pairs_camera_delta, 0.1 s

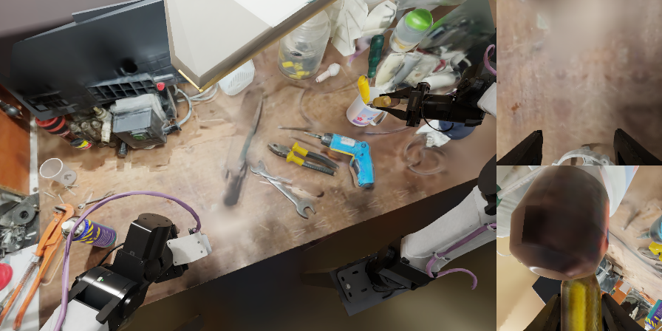R 353 -166 649, -74 -26 62, -13 96 25, 26. L -166 184 593, 13 -1 99, 32 95 -4, 48. Camera 700, 0 -41 -91

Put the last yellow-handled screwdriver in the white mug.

R: position x=+4 y=+12 z=+10 rotation rx=-0.7 ry=+2.9 rz=+0.3 grip=-26 | L: position x=+0 y=+0 z=+0 rotation rx=+0.1 ry=+0.0 rz=+0.0 grip=+1
